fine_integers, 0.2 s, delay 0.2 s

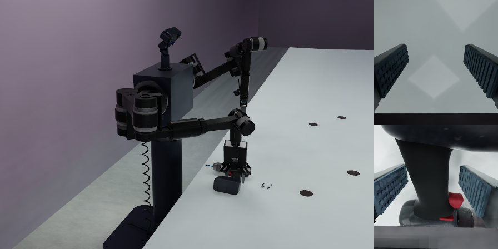R 442 -182 24, -4 32 -95, -99 -12 0, 61. L 393 184 202, 0 0 -100, -17 99 0, 67. Base. Camera 760 -1741 853, -31 89 -34, 94 33 0
44162,-18179,2403,-21696,19319,3610,6123,39252,18357,20164,-2630,31302,-64,6711,0,0,0

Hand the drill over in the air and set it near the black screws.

44166,-18164,2348,-21715,19291,3593,8232,39258,18354,20157,-2609,31315,-40,6834,0,0,1
